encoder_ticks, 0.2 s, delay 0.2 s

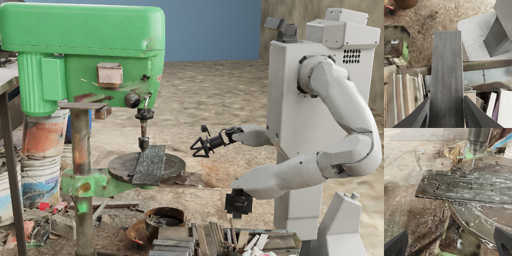R joints 31 -3 -3 126 -4 -27 -1, 441 -253 206, 93 -3 -37, -3 -100 1, 89. L joints 21 71 -60 -109 12 -4 51, 345 221 115, -15 -65 -75, -96 28 -6, 36. Camera 780 1739 926, -16 -95 -28, -99 16 0
2404,2017,2011,3487,2007,1746,2041,89,2282,2857,1362,810,2189,2003,2630,36

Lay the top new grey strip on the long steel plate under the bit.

2404,2017,2011,3487,2007,1746,2041,89,2324,2728,1399,867,2166,2095,2687,20
